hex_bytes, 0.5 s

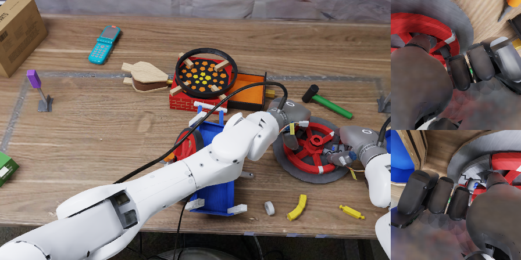R 353 827 494, -12 98 15, -54 7 -84, 10, tips -47 -151 235, -45 -168 234, -21 -141 139, -5 -146 136, 10 -155 126. L 273 828 533, 20 98 0, 32 -7 94, 10, tips -41 153 223, -43 172 223, -19 147 133, 3 148 132, 18 156 121. Camera 848, 1 83 56, 100 -1 0

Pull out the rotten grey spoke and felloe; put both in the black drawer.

8FB7DB7D5803807808FFF8008008008008008008008008008008008008008008007DD7FD7F27FE7F2806FFF800800800800800800800800800800800800800800800
